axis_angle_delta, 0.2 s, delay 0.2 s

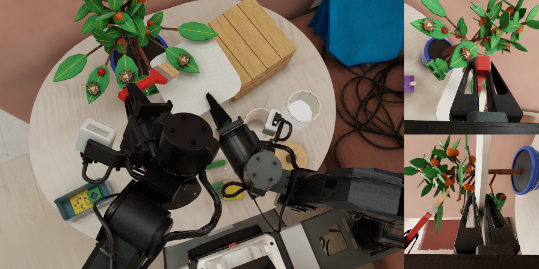R 360 -35 234, 98 17 -4, -4 -1 -100, 5. L 377 93 368, 93 12 -36, 36 -55 75, 12. Camera 165 54 910, 21 -7 -98, -34 -94 0

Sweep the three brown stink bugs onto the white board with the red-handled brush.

right position: -0.1 0.1 0.3; rotation: 0.79 -0.58 0.22 1.0; gripper: 0.0
left position: 0.5 -0.7 -1.5; rotation: 0.40 0.44 -0.80 0.4; gripper: 0.0
